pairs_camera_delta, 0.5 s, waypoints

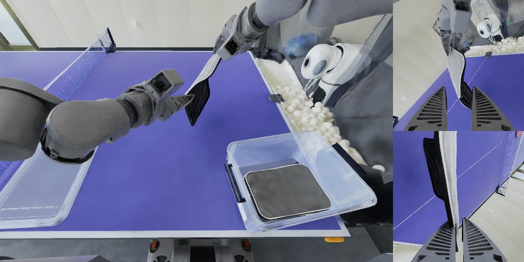R 84 -298 606, -29 -11 95, -73 -62 -29, 13. L -40 -135 502, 39 -41 82, 61 78 10, 59. Base. Head 0 49. Camera 650, 0 -66 -75

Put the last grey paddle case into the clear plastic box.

R: position x=+5 y=+48 z=-6 rotation rx=-2.3 ry=+9.3 rz=+14.0 grip=-13 | L: position x=-1 y=-11 z=-5 rotation rx=+1.3 ry=-0.2 rz=-0.2 grip=+1 | base forward=+0 left=+0 turn_left=+0.0
